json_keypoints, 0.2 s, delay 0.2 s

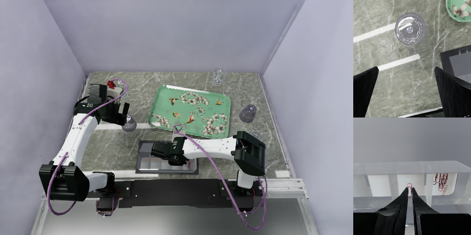R 122 -8 52, 40 -2 -91, -3 -100 1, 6. L 290 276 168, 54 -16 -83, -29 -96 -1, 86. Camera -178 6 948, 52 -1 -86, -1 -100 1
{"right": {"points": [73.3, -5.0, 161.4, 122.1, 5.1, 51.5, 121.3, -20.5, 51.7]}, "left": {"points": [225.1, 294.2, 267.2, 274.5, 224.7, 167.4, 305.8, 326.4, 168.8]}}

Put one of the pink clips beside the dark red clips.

{"right": {"points": [73.3, -5.7, 166.4, 122.3, 10.1, 56.4, 121.0, -27.0, 56.8]}, "left": {"points": [225.4, 294.4, 267.2, 274.7, 224.7, 167.5, 306.1, 326.3, 168.7]}}
